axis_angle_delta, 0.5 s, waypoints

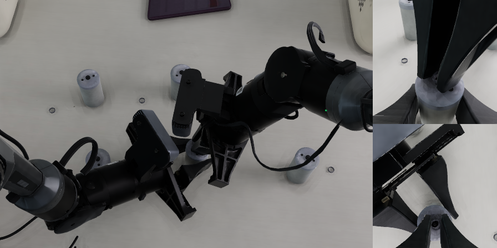R 289 -50 82, 7 42 -90, 98 -17 0, 12. L 289 -45 39, 47 -79 -40, -86 -51 0, 35. Camera -2 -6 701, 46 -3 -89, -1 -100 3

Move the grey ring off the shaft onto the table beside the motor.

right position: -0.1 -1.8 2.1; rotation: 0.46 -0.12 0.88 1.1; gripper: 1.1
left gripper: 2.6
